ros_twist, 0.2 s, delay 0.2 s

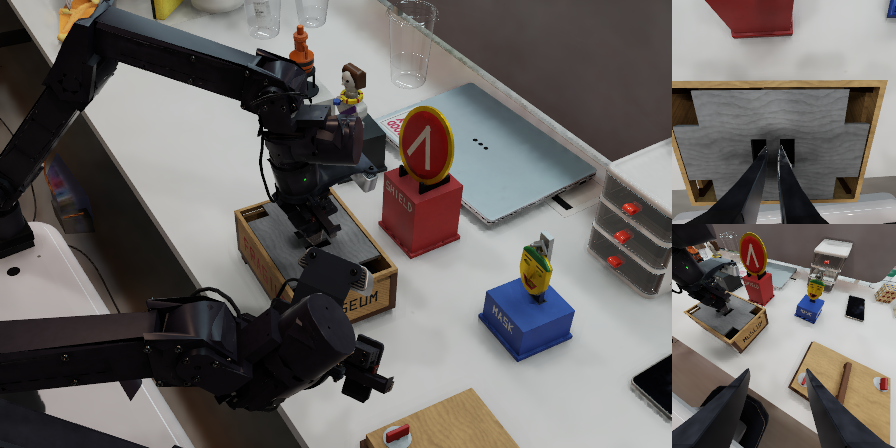R 222 -283 200, 76 36 -53, 43 -90 0, 59. L 342 -22 94, 18 -1 -98, -10 -100 -1, 14. Camera -118 -784 890, 41 63 -66, 84 -55 0

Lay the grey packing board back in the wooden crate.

right_twist: {linear: {x: 0.000, y: 0.000, z: 0.000}, angular: {x: 0.00, y: 0.00, z: 0.00}}
right_gripper: {position: 0.060}
left_twist: {linear: {x: 0.000, y: -0.001, z: -0.001}, angular: {x: 0.00, y: 0.00, z: 0.00}}
left_gripper: {position: 0.026}
